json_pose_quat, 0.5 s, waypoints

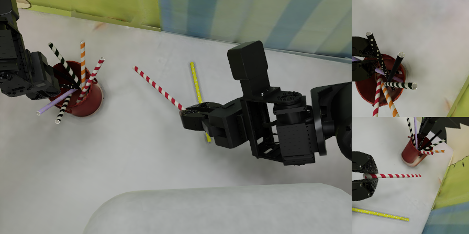R 299 47 168, 13 61 -78, 64 -66 -41, 8. L 290 337 105, 0 0 -100, 47 -88 0, 2. Camera 157 37 887, 18 4 -98, 22 -98 0
{"right": {"position": [0.299, 0.047, 0.168], "rotation": [0.284, -0.894, -0.302, -0.169], "gripper": 0.008}, "left": {"position": [0.290, 0.337, 0.105], "rotation": [0.001, -0.970, -0.245, -0.001], "gripper": 0.002}}

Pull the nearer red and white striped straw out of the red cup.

{"right": {"position": [0.336, -0.027, 0.067], "rotation": [0.267, -0.778, -0.469, -0.321], "gripper": 0.003}, "left": {"rotation": [0.002, -0.969, -0.246, -0.001], "gripper": 0.000}}
